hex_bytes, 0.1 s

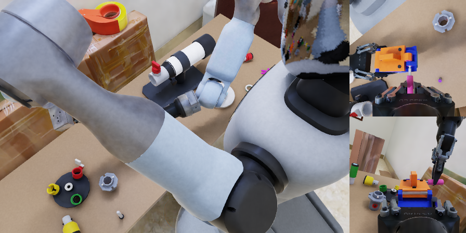R -148 808 428, -91 16 -38, -41 -35 84, 60. L -218 770 446, 34 91 23, -88 39 -28, 14. Camera 1415, 0 86 51, 100 0 0

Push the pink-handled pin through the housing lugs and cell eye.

800800800800800800D0A7F27FD800800800800FFF
